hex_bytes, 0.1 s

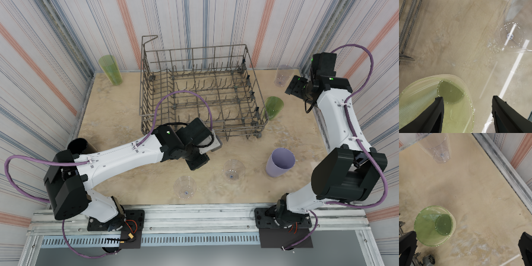R 387 625 523, 24 78 57, 87 9 -49, 91. L 2 713 305, 37 91 21, 46 1 -89, 43. Camera 845, -1 87 49, 100 1 0

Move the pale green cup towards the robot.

8008008008008008000008038088297FD801814893
